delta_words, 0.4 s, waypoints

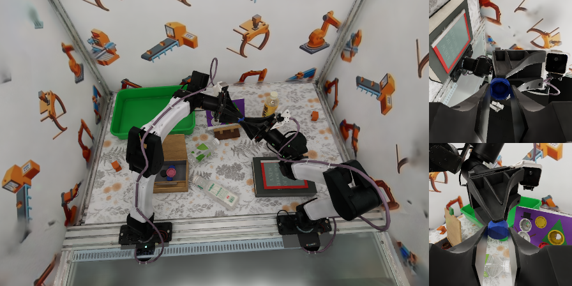R 97 697 524, -72 -31 63, 58 23 78, 25. L 73 701 544, 95 28 -10, 29 -95 8, 25. Camera 950, -2 85 52, 100 2 0

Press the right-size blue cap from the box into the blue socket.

R down 1 tipaway 0 close 5 L tipaway 0 open 20
